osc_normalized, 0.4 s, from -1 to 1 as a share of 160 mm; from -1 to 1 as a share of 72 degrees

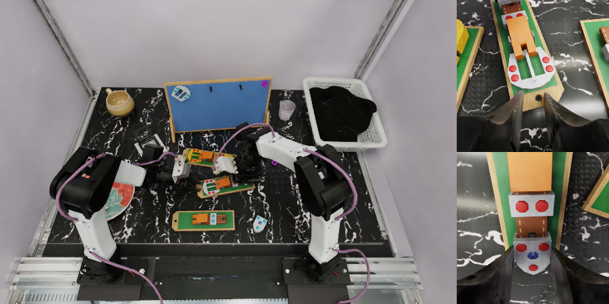R 312 -114 28, -4 24 -97, 98 21 1, 38. L 281 69 25, -5 -95 -30, -100 6 -3, 22. Camera -124 -21 889, 54 -2 -84, 0 -100 2

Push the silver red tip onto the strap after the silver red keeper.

[-0.009, 0.055, 0.004, 0.009, -0.001, 0.004, 0.40, -0.003, -0.004, 0.000, 0.000, 0.000, -0.004, 0.47]
